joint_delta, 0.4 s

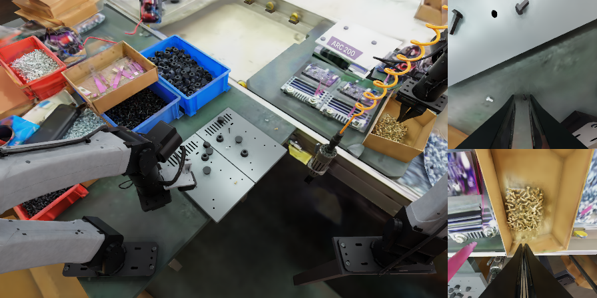R joints -21 111 90 -70 0 23, 335 -438 101, -1 1 -100, -69 -72 0, 5. L joints -32 73 31 -48 0 35, 140 221 18, 0 0 -100, -93 -38 0, 23. Camera -91 62 614, 54 -1 -84, -2 -100 0

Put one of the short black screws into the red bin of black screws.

R477536475559498464495 L495509485522501502501
